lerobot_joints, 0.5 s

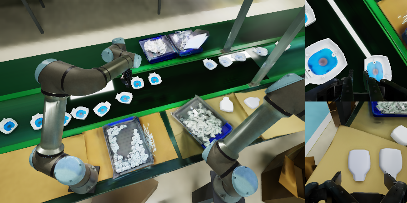R joints 40 -54 67 -78 -89 -1, 492 -765 150, -26 35 -90, 76 65 4, 87. L joints 70 -49 75 -98 -106 -91, 626 221 59, -39 -16 -91, -90 29 33, 24. Camera -156 17 1065, 54 2 -84, 5 -100 1
{"right_j1.pos": 39.5, "right_j2.pos": -53.8, "right_j3.pos": 66.8, "right_j4.pos": -77.8, "right_j5.pos": -89.1, "right_j6.pos": -1.0, "right_grip.pos": 100, "left_j1.pos": 70.0, "left_j2.pos": -48.9, "left_j3.pos": 74.6, "left_j4.pos": -97.8, "left_j5.pos": -106.4, "left_j6.pos": -91.4, "left_grip.pos": 28}

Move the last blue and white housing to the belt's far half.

{"right_j1.pos": 39.5, "right_j2.pos": -53.8, "right_j3.pos": 66.8, "right_j4.pos": -77.8, "right_j5.pos": -89.1, "right_j6.pos": -1.0, "right_grip.pos": 99, "left_j1.pos": 72.0, "left_j2.pos": -51.6, "left_j3.pos": 79.7, "left_j4.pos": -100.9, "left_j5.pos": -109.5, "left_j6.pos": -96.9, "left_grip.pos": 27}
